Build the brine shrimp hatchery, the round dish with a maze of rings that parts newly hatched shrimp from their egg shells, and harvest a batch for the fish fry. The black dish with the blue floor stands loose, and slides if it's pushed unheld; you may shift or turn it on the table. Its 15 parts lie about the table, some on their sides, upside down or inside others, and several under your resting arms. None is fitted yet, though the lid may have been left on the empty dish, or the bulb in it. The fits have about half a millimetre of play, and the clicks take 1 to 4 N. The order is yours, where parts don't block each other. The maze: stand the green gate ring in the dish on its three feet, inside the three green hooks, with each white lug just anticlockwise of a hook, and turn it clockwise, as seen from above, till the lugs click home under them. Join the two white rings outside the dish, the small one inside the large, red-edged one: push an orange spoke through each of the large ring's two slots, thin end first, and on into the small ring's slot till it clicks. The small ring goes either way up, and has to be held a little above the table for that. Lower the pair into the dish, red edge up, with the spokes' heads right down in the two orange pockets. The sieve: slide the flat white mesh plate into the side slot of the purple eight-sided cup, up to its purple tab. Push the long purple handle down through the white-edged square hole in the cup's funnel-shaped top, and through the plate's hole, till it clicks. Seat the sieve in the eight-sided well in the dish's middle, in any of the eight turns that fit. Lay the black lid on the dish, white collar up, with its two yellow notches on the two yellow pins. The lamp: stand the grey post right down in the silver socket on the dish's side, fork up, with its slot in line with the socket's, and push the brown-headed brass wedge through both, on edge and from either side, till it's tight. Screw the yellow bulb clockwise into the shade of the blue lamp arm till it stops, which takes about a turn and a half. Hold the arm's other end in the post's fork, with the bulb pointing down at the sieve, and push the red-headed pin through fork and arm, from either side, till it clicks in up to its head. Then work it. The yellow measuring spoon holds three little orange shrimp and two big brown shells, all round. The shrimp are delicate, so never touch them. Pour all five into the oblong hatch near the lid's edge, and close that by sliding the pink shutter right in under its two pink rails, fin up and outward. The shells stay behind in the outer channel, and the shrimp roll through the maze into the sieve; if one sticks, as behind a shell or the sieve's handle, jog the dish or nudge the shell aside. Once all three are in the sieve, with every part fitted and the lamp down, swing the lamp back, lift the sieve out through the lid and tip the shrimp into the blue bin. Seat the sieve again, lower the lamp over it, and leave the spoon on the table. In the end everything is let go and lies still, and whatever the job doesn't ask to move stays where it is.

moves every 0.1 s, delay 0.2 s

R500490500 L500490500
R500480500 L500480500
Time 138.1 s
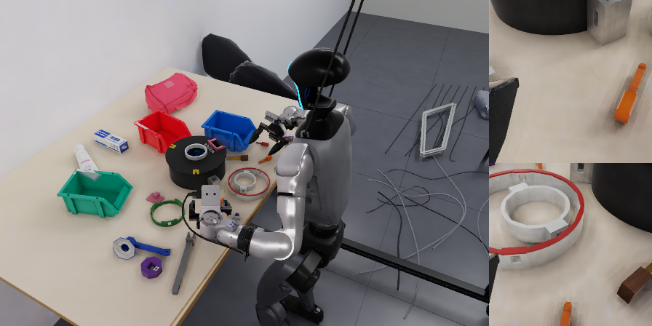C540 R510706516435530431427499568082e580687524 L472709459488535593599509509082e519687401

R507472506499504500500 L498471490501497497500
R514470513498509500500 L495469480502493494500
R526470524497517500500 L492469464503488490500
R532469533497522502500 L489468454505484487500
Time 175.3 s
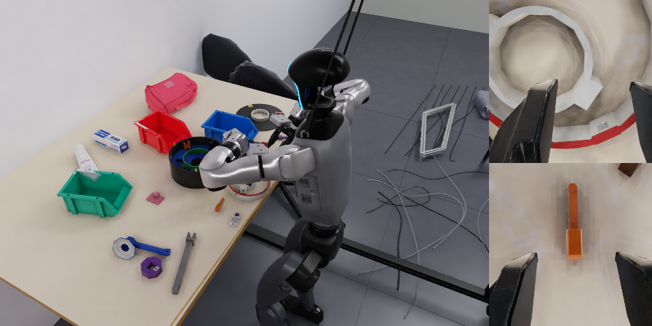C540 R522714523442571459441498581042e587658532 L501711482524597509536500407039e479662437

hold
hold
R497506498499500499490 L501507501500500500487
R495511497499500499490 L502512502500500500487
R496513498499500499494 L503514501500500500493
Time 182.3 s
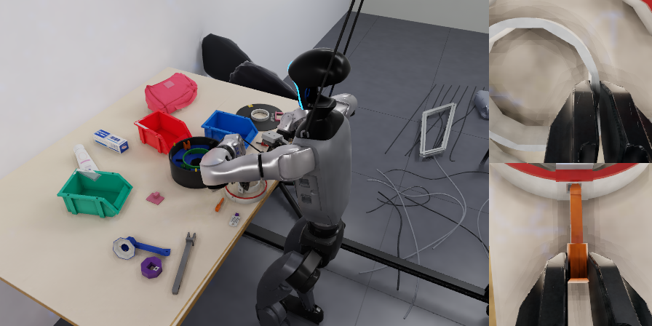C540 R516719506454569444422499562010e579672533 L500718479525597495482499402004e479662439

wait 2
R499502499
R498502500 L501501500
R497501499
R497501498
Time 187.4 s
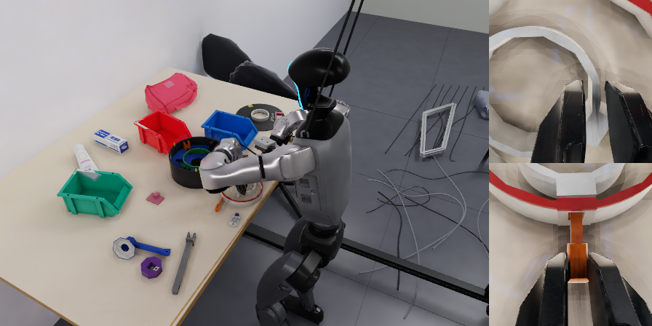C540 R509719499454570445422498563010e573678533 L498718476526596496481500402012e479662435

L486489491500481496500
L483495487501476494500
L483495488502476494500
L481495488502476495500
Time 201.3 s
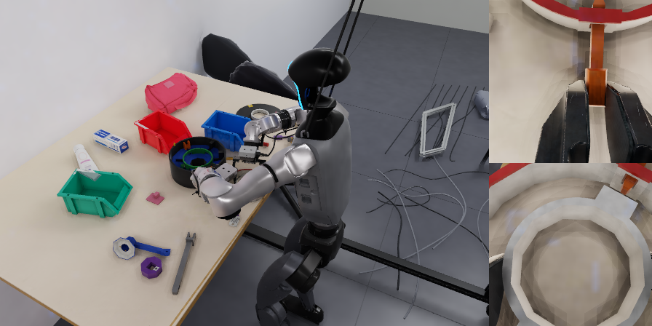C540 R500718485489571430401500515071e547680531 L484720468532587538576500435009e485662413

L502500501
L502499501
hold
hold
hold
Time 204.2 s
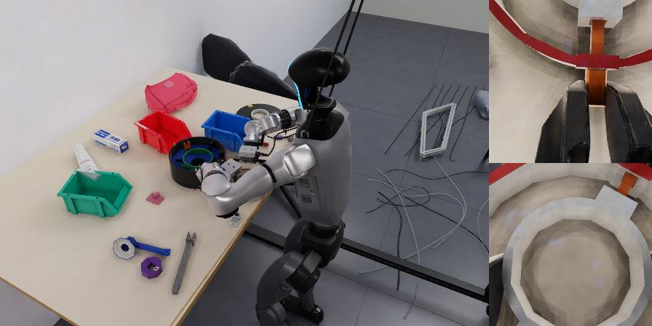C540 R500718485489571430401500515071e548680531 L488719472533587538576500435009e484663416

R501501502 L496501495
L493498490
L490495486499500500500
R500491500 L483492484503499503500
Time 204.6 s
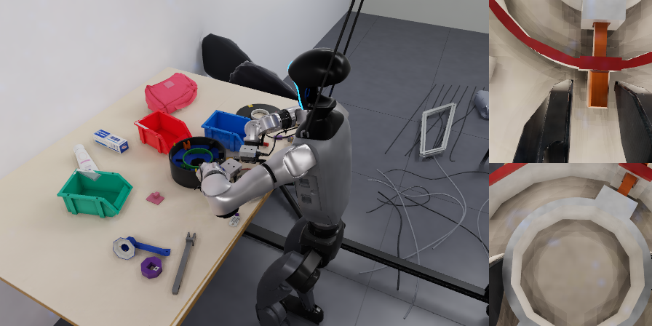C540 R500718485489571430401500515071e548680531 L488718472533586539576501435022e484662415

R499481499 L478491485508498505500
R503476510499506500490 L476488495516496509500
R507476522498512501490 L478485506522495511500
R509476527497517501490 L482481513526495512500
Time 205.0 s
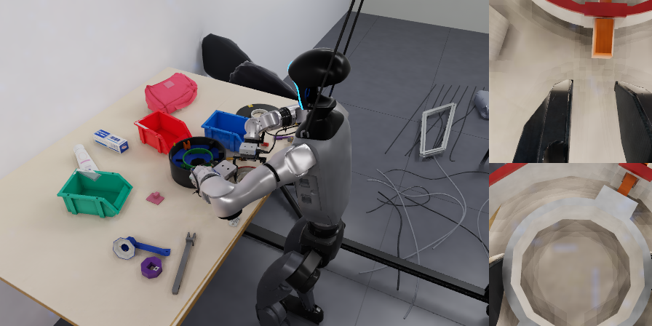C540 R500714485488571430401500516071e549678533 L482716468530585544577507436022e487660411

R507474523496518502490 L485478515527494512500
R504473519496519502490 L488474514527494512500
R502475518497519501490 L490472511527494512500
R498477516498520501490 L493469508527495512500
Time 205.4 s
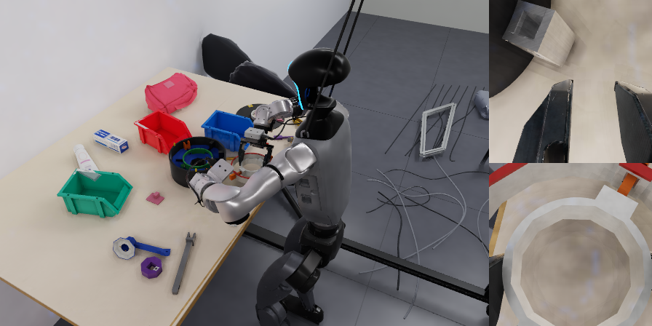C540 R504706494474568432406500535071e558674536 L477710472516570570577535447022e490658406

R495480515499521500490 L495467505527495513500
R491483513499522500490 L497472502522496511500
R488486513499522499490e496506498 L498477500517496509500
R483490514499524499490e487512496 L498487498508498505500
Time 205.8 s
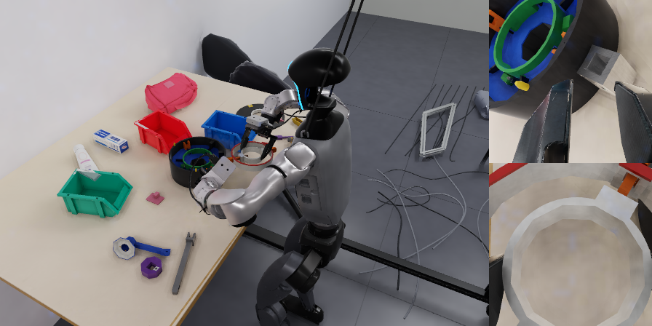C540 R503699499457566439418500557071e563671538 L475699475502544590574559469022e493657403

R478493515499525499490 L499496497502499503500
R472495517500527498490 L499501497
R466497518499528498490 L499503496
R462501519500529497490 L499504496
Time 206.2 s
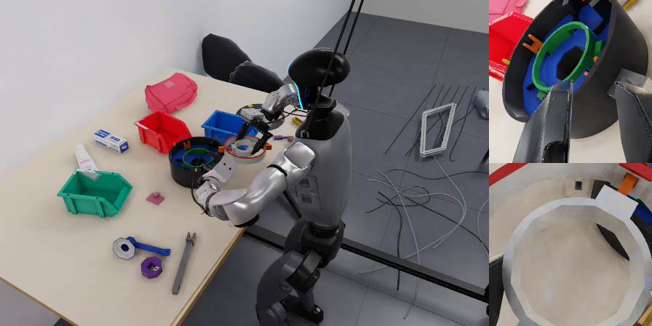C540 R497695502444565449433500575071e560674537 L474694476498533595572566479022e495656402

R459504520500529496490e458511479 L499504496
R458504518501529496490e461503479 L499503497
R459505516501529496490 L499503498
R461505506500528495490 L499502499
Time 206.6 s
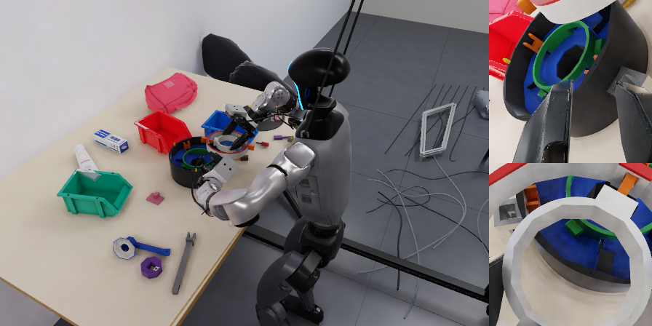C540 R481693508428564473466501594071e543681528 L474694476498533594571567478022e495655402

R461504507501530495490 L499502499
R467504505502532495490e472493475
R471506505502534495490e478491477
R478509497502534495490
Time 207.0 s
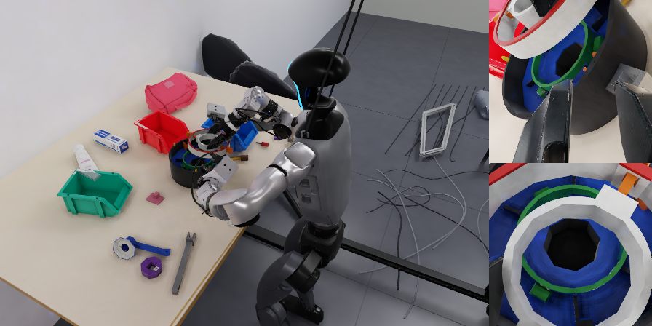C540 R468693509426567494495503600071e531682519 L474694476497534594571567478022e495655402

R482509490501533495490
R490510499504523497490
R496511505504511499490
R498507505505502500490
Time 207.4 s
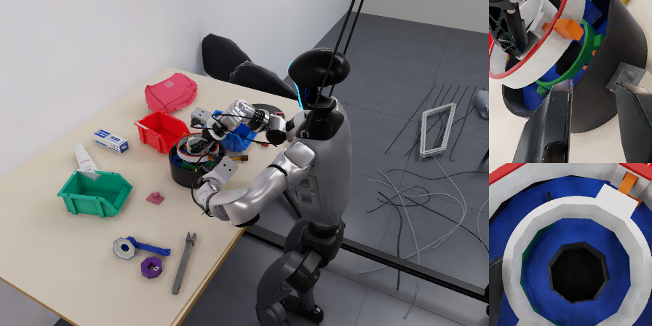C540 R459697508435572524538504592071e523680509 L474695475497534594571567478022e495655402

R499502501504499500490
R498499499504499500490
R499498499504499501490
R499498499504499501490
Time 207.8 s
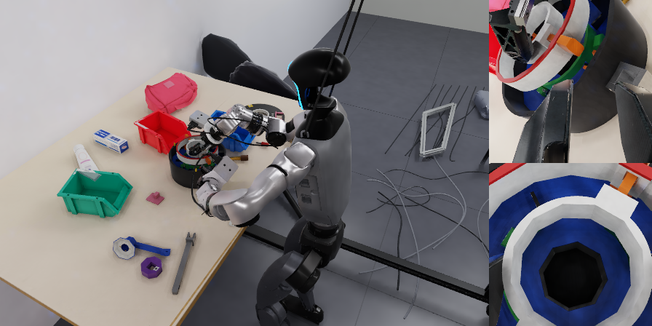C540 R458700509437572529544502590071e523680507 L474695475497534594571567478022e495655402

R498497499503499501490
R498497499
R499498499
hold
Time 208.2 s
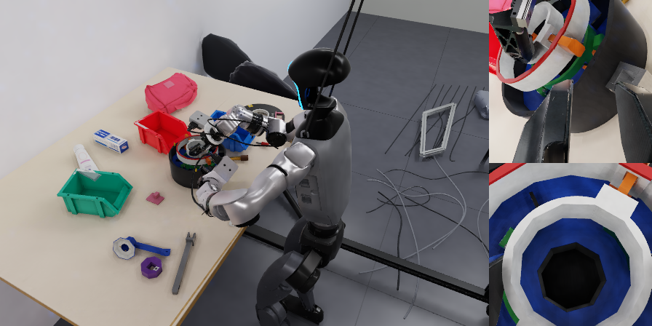C540 R458700509437572530544500590071e523681507 L474695475497534594571567478022e495655402

R499498499
R499498499
hold
hold
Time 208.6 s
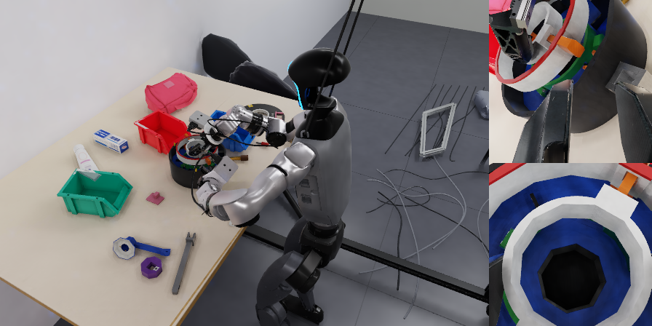C540 R458699509437571531544500590071e523680507 L474695475497534594571567478022e495655402

hold
R502502498498500498490
R503505497496500497490
R502507497496499497490
R501508497497499498490
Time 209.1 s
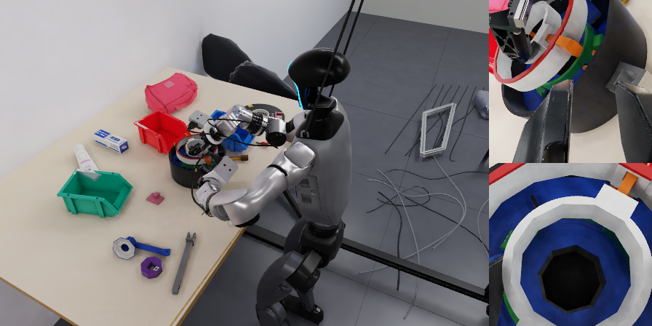C540 R458699509437571531544500590071e523680507 L474695475497534594571567478022e495655402

R500507499
R500507501
R500506502
R500505504
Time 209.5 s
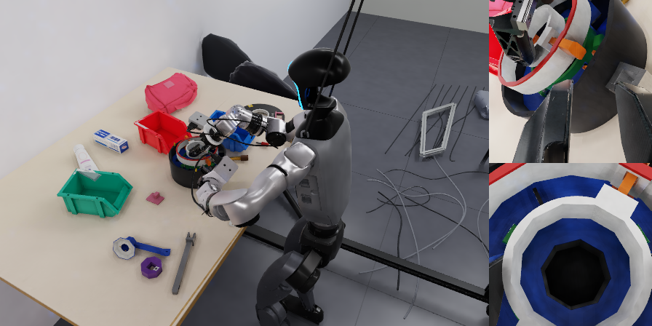C540 R458701508438573529543502590071e523680507 L474695475497534594571567478022e495655402

R500505504
R500505503
R500506503
R500507503
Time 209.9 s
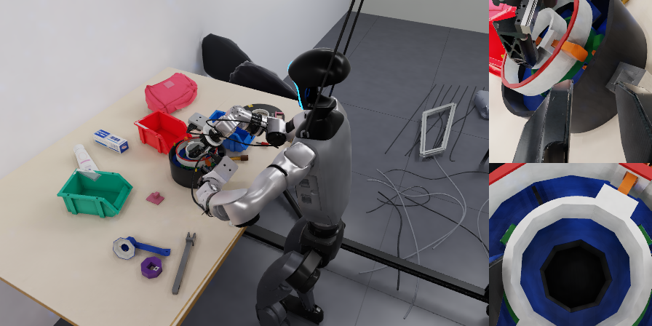C540 R458702509438573528543502590071e523680507 L474695475497534594571567478022e495655402

R501509503
R501510504
R502511505
R502510506
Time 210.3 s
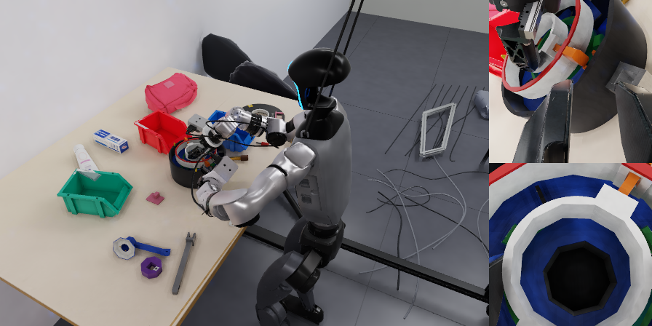C540 R457703508437573527542502591071e523680507 L474695475497534594571567478022e495655402

R502509505501501500490
R502509505503501500490
R503509504504501501490
R503509504504501501490
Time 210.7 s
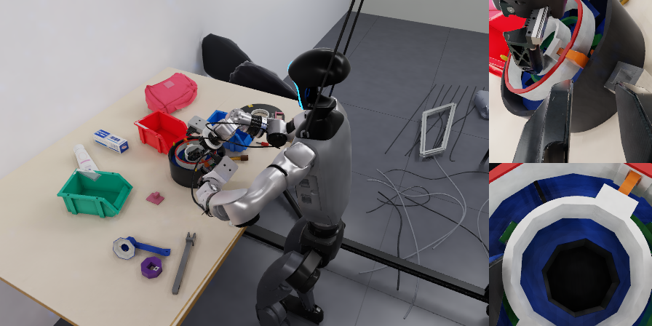C540 R457704509437573528542502591071e523681507 L474695475497534594571567478022e495655402

R504509504
R504509503
R505509503
R505509503
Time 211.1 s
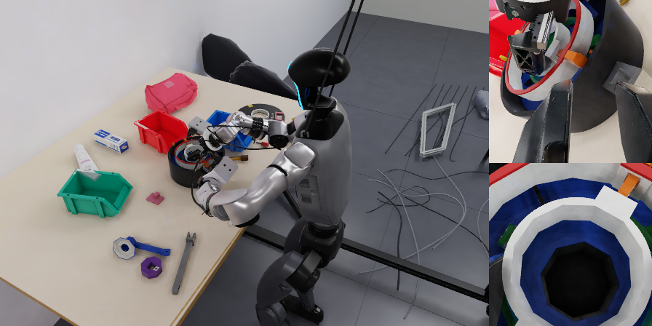C540 R456705509434569531543501590071e524682507 L474695475497534594571567478022e495655402

R505509503500501497490
R504509503500501497490
R504509503500501497490
R504508503
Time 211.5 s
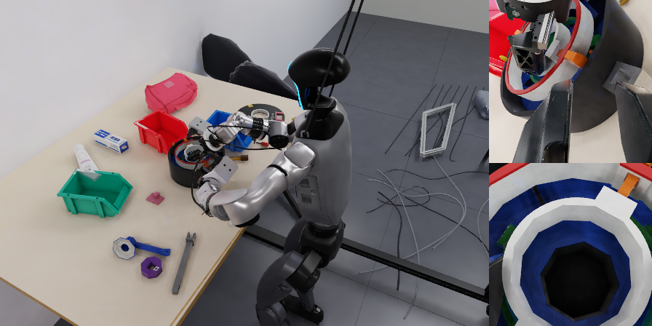C540 R456705509434569531543501590071e525683507 L474695475497534594571567478022e495655402

R504508503
R504508502
R504508502
R504508502
R504508502
R504508502
R504508502
R504505502
R505502502500501499490
R504499502500500500490
R503495501500500501490
R502496500
R500496499
R499496500
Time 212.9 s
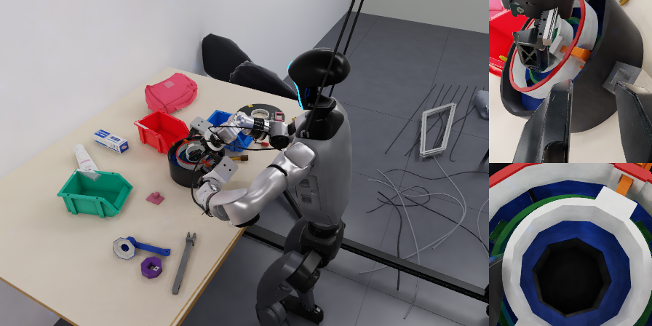C540 R458705510435569532543499590071e525683507 L474695475497534594571567478022e495655402

R499496500
R499496500
R499496500
R499496500
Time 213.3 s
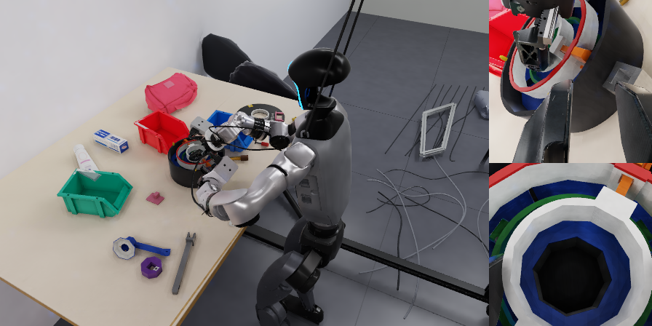C540 R458705510435569532543499590071e525683507 L474695475497534594571567478022e495655402

R499497500
R499497500
R499498499
hold
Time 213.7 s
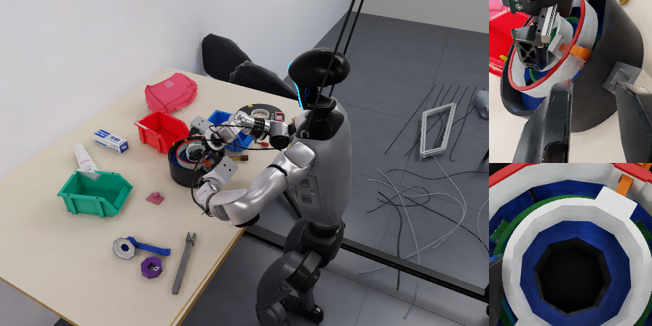C540 R458704510434569531543500590071e525683508 L474695475497534594571567478022e495655402

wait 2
R499500499498499500490
R498502499498498499490
R498504500
R500507501
R501508502
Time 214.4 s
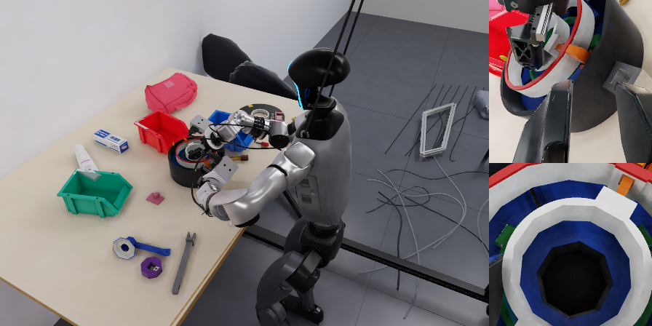C540 R457704510434568530543501590071e525683508 L474695475497534594571567478022e495655402

R501508502
R501508503502500500490
R502508503503501501490
R502507502504501501490
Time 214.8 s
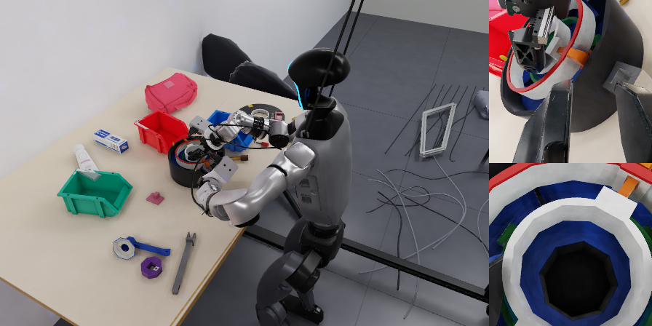C540 R457705509433569529541502591071e525683508 L474695475497534594571567478022e495655402

R501506502504501502490
R501504501503500501490
R501503501
R501502502
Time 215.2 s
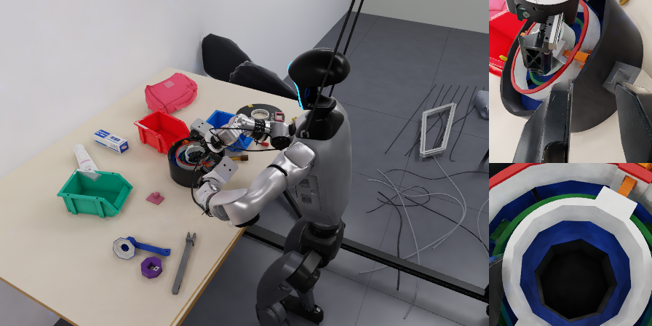C540 R457706509432567531542500591071e526684508 L474695475497534594571567478022e495655402

R501503502
R501503502
R501503501
R501502501
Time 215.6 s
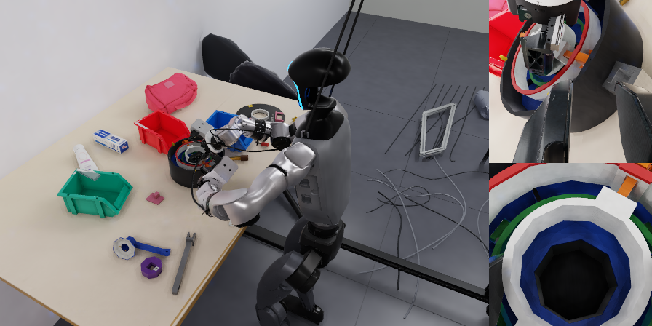C540 R457706509432566531541500591071e526684508 L474695475497534594571567478022e495655402

hold
hold
hold
R500501500500500500514
R500500500500500500510
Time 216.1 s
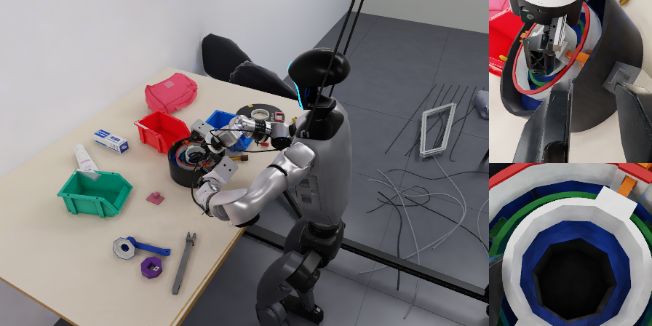C540 R457707510432566532541499591071e526685508 L474695475497534594571567478022e495655402

R500500500500500500508
hold
hold
hold
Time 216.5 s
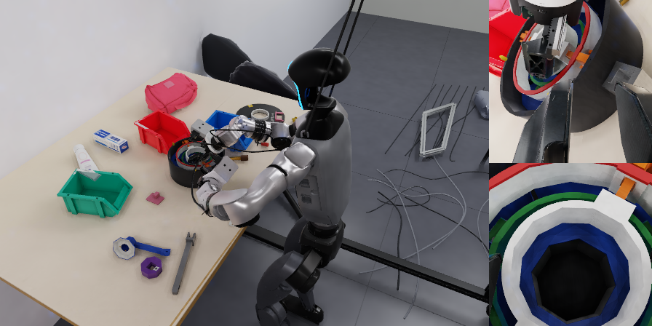C540 R457707510432566532542499591079e527685508 L474695475497534594571567478022e495655401

R505492497 L487507487499491493540
R510483493 L473514474498482486540
R508478488498494502463 L463517464498474481537
R504477484498488504463 L460515462498473481518
R501480478500480507476 L462515458498473481507
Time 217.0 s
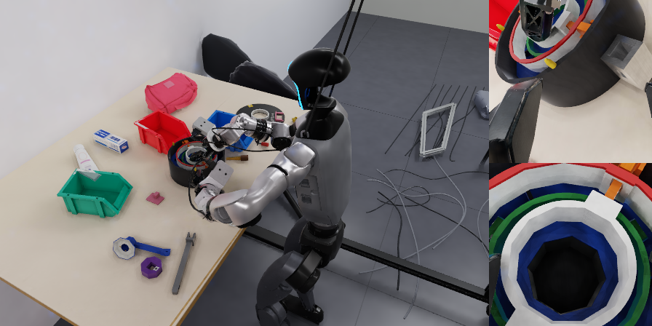C540 R459704509432566533542498591073e527685508 L469698470489537592579559486061e496655401

R498482474501475509495 L463514456498472482500
R500487467502470509500 L465513452499471483500
R504492464503469508500 L467512450499471483500
R509497463503469507500 L469511447499471483500
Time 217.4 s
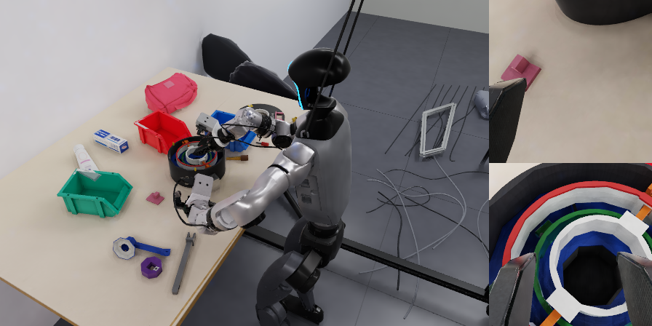C540 R459697503421559516520500598043e528685511 L457704456470545584591539512073e497654400

R512500463503469506500 L471509445499471484500
R517502463503468504500 L475507443499471484500
R520503463503469503500 L478505441499470484500
R523505463502469502500 L481503441499471485500
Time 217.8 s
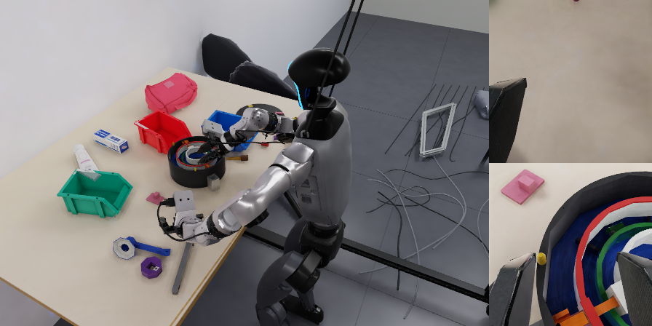C540 R462696490417554486482496598043e532684517 L448709439454554571589520541073e498653399

R525505464502469502500 L484502442500471486500
R527509466501469501500 L488502444500472488500
R528512466501469501500 L491501446500473489500
R530517469501469499500 L494500457499479492500
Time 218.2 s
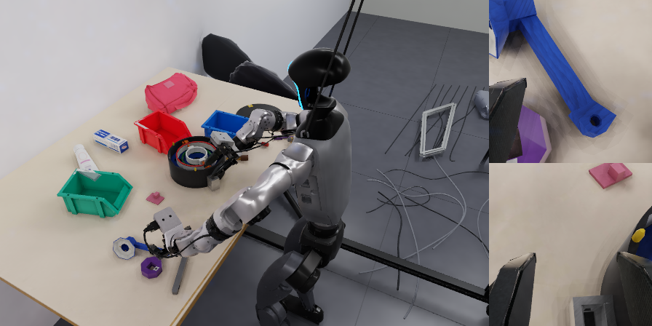C540 R471700478427554458446494584043e535682523 L442711421444564553572506569073e499651399

R531520471501469498500 L496500465499484494500
R534522474501469498500 L498499478498490497500
R535523476501470497500 L498498485498494499500
R529519482501476498500 L500498491498497499500
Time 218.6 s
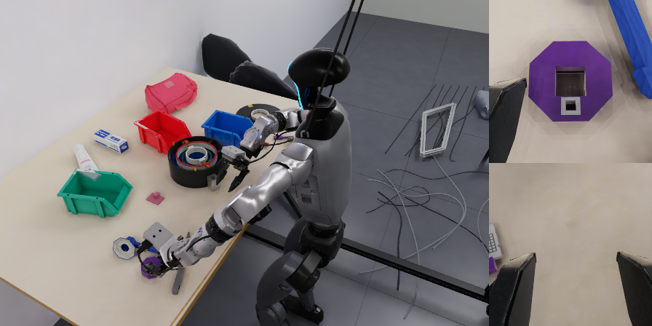C540 R482706468447556436421495561043e537680525 L441712409441569541557499582073e499650398

R522514486501481499500 L499497493
R510506493500489500500 L499497493
R501501498500496501500 L498497493
R497498499 L499498494
